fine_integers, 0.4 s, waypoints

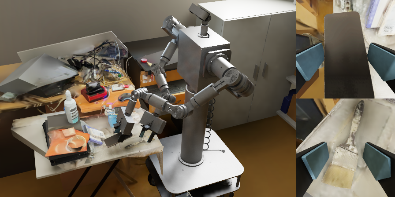R 380 84 20, 54 27 -79, 44 -90 0, 60. L 554 119 119, 37 -1 -93, -3 -100 -1, 74. Camera 872 1472 1322, -28 -77 -56, -94 34 0
38000,8423,1976,-27673,-6463,-9366,6030,55396,11919,11887,-30836,552,-5983,7391

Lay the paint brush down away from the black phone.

37711,8515,3452,-27636,-6574,-9316,6078,55389,11917,11882,-30836,554,-5980,5842
